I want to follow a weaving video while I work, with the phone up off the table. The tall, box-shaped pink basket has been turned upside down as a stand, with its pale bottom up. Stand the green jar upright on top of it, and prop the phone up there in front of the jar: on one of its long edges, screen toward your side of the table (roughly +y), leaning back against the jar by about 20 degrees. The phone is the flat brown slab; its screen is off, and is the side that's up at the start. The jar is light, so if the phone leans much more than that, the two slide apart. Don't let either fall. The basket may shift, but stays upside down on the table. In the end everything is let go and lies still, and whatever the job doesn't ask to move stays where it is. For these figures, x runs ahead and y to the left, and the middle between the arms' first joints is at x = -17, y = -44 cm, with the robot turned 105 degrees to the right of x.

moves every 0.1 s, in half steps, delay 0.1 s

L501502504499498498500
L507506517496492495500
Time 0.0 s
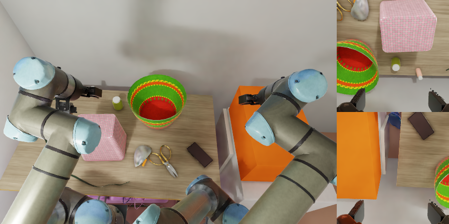C555 R582655370504587550400503503088 L423655376501587550400499504088

L514516538492484488500
L521524560490476480500
L525538578485466473500
L528550594482458470500
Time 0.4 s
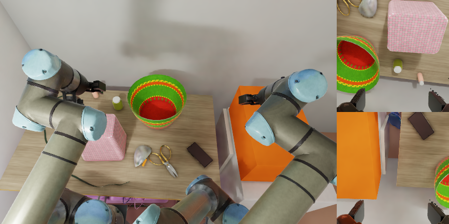C555 R582655370504587550400503503088 L426658384504589546401508492088

L526566609477452467500
L519582622476448464500
L514600630473442460500
L505618635470436459500
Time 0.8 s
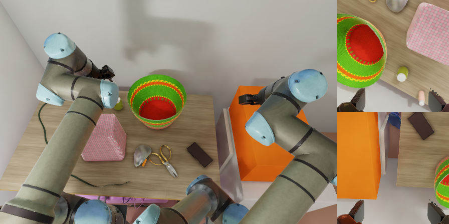C555 R582655370504587550400503503088 L430671404511593535412525460088

L496634635468434460500
L485650631467432460500
L475662621467432460500
L465672609465432461500
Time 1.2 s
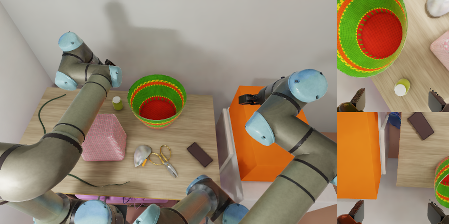C555 R582655370504587550400503503088 L429697428523595523445532423088

L459676595465434463500
L454676581464436467500
L455668564468442470500
L457656549471448474500
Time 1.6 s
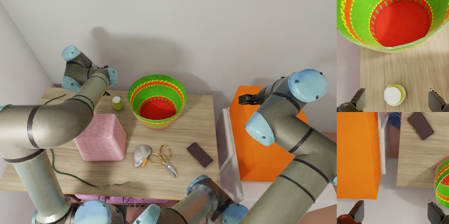C555 R582655370504587550400503503088 L422729445537592515489520403088

L460636533474456477500
L465614523477464480500
L474586517483472485500
L484554509491482490500
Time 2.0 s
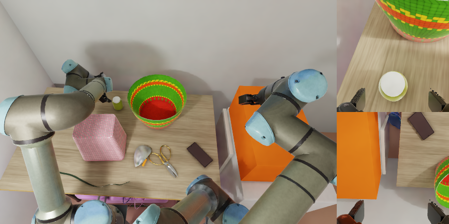C555 R582655370504587550400503503088 L415753451547588511518503402088

L493522504497492497500
L498506501
hold
hold
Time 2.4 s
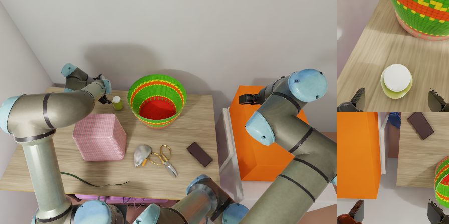C555 R582655370504587550400503503088 L413757452548587512523500403088

hold
L506510500
L511520501
L515526502
L515528502
L516528503
